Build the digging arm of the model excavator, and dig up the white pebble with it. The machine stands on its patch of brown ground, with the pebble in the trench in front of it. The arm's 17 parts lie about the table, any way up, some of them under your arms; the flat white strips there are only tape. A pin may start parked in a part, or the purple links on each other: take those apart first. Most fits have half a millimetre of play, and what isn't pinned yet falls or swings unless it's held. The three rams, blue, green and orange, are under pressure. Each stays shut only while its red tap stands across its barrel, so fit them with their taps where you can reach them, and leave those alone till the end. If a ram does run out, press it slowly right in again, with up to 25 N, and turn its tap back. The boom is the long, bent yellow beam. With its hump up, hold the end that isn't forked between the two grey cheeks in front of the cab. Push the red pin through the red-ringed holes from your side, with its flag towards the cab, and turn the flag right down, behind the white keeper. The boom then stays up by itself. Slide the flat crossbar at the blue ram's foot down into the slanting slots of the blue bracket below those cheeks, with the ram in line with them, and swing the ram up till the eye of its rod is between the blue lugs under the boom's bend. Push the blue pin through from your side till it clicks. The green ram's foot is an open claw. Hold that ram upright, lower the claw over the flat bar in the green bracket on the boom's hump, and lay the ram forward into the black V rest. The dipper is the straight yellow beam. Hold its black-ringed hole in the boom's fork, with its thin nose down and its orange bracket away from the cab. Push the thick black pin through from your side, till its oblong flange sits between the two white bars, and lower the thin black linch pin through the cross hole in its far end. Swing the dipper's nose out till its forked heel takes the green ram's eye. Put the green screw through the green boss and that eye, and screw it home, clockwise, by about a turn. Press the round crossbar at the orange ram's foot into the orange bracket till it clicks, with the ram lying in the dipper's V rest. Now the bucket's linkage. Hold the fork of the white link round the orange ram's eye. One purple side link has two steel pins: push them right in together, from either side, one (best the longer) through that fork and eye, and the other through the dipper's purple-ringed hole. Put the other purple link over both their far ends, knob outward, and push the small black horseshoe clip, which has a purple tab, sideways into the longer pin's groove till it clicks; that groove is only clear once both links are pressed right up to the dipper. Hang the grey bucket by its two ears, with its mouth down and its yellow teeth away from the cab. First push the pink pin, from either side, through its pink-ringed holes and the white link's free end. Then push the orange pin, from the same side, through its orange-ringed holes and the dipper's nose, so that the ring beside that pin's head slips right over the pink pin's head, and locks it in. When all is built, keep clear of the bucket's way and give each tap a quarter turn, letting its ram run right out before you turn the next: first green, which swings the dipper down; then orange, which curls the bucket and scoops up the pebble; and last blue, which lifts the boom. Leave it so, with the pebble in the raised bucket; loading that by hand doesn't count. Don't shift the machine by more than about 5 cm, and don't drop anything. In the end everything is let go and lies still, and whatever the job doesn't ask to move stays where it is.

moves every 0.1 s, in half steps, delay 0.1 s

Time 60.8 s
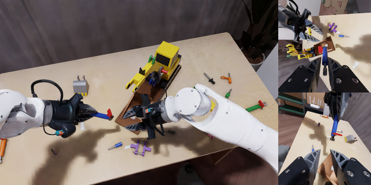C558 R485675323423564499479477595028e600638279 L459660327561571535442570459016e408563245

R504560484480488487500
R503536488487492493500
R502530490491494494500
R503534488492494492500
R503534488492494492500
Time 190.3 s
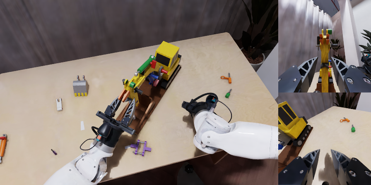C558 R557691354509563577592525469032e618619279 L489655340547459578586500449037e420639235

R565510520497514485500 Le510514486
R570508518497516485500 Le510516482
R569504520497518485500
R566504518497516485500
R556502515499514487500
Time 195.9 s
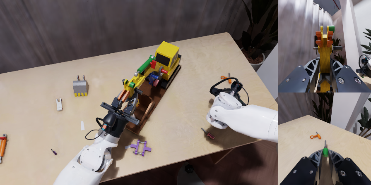C558 R594694368544560566582502443015e617617280 L493652347547460579586499449020e429647230

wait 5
R484488508501492502490 L499500496490500506490
R467476517503484505490 L497502493479502509490
R458464521507478506490 L496502491474502514490
R454460522507474506490 L496502489474500516490
R450458519507472506490 L497502487474500516490
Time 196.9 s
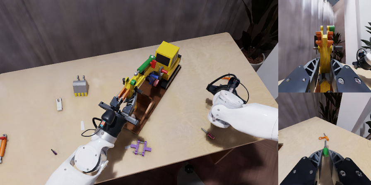C558 R586689371533560573589507454015e619615279 L492652346549477584586499449020e423643227

R449456517509474506490 L497500487474502514490
R448456512507472506490 L496500489474502514490
R444454509507470504490 L496498491476500515490
R466468506505482503490 L497498493486500509490
R463470500503480503490 L498498491486502509490
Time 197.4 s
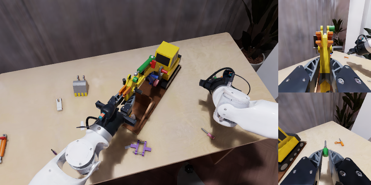C558 R572677374510556582597514479015e623610277 L491653344551504586586499449020e414635224

R453460499505472503490 L498498491481500512490
R459464501505478503490 L497496493485500511490
R460464497505478503490 L498496491481502510490
R448458492505472503490 L496496491476500515490
R449454488506472501490 L497494493488500509490
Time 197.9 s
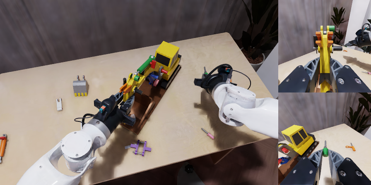C558 R559668373488553584598517503015e626606275 L490653342549526583586499449020e411631225

R450456484506472501490 L501496496
R451458480505470503490
R452458478503470503490
R455460475504472501490
R453460472504472501490
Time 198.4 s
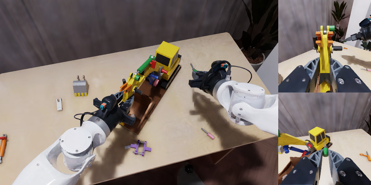C558 R547659368466550580594518528015e628601272 L490653342549528583586499449020e411630226

R456462469504472501490
R456460467504472501490
R457464463502472500490
R458464461502472500490
R460466460502470499490
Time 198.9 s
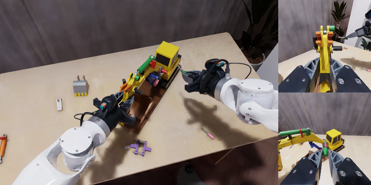C558 R535649359446548569583519552015e630597269 L490653342549528583586499449020e411630226

R460466460502470499490
R460468460500472500490
R459470457500472500490
R459472457502472499490
R460474462500474498490
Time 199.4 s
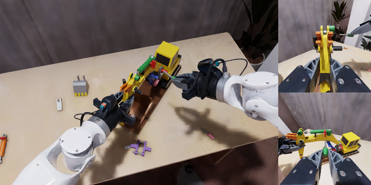C558 R524642347430549552566518573015e631595268 L490653342549528583586499449020e411630226

R474484478500484500490
R475486484500486500490
R472490481500484498490
R474488488502486500490e493520513
R480492489500490500490e494518509
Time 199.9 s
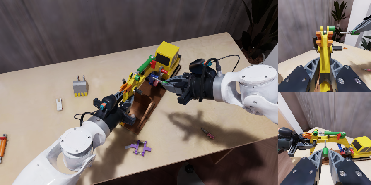C558 R516637341423550539553517583015e630596270 L490653342549528583586499449020e411630226

R489500493
R490500500500496500490
R487500503
R485498505
R485498503500498500490
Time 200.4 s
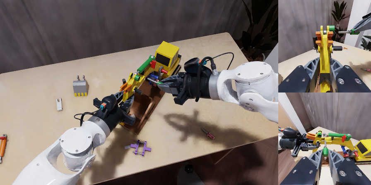C558 R512637340421550536549517585015e629599273 L490653342549528583586499449020e411630226

R487498503
R488498505500498500490
R493500503
hold
hold
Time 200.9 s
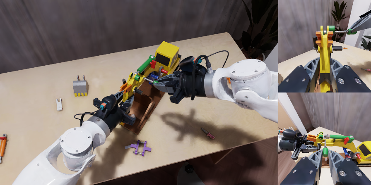C558 R510637340421550534548517586015e627601275 L490653342549528583586499449020e410630226

hold
L499498498495500503490
L497500497492500506490
L497498497492500508490
L497496495490500508490
L497496495488500507490
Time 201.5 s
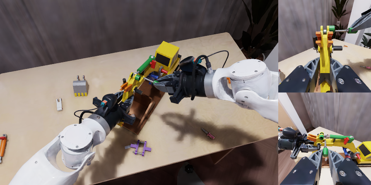C558 R510637340421550535548517586014e627601275 L490653342548535581586500449020e410629227

L497496495488500507490
L499496496488500507490
L499496496488500507490
L499496496490500508490
L499496496490500508490
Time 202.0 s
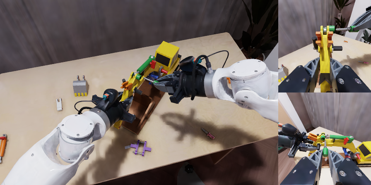C558 R510637340421550535548517586014e627601275 L489653341545547576586500449020e410628230

L499496496488500507490
L499494496488500507490
L499494496488502507490
L499496498490502508490
L499496498490500508490
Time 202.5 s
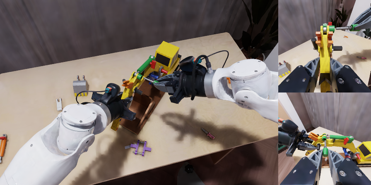C558 R510637340421550535548517586014e627601275 L488653339542558570586500449020e411627235

L499496496488500507490e492472527
L499496498493500503490e487470520
L496498501
hold
hold
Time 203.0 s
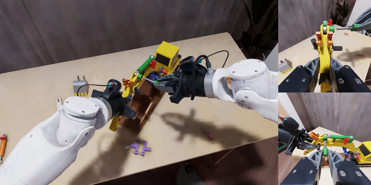C558 R510637340421550535548517586014e627601275 L488652339540564566586500449020e410624239

hold
R498502501500500502490
R495502503499502504490 L500498500
R496506501
R496504499500502502490 Le486470507
R496502501 Le484464508
R496502501
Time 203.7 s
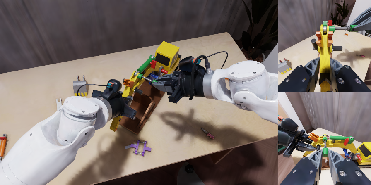C558 R509637341420548536549518585014e627601275 L488652339540564566586499449020e409622240

R496502501
hold
R498502501 Le491478504
R497502503 Le490474506
R495502503
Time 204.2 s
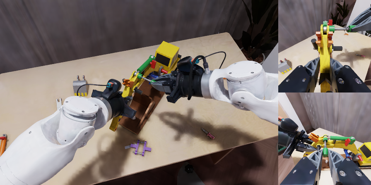C558 R508637341420548536549519585014e626602276 L488652339540564566586499449020e407618241

R495500505
R495500505
R495500503
R495500503 Le493482504
R497500503 Le493480504
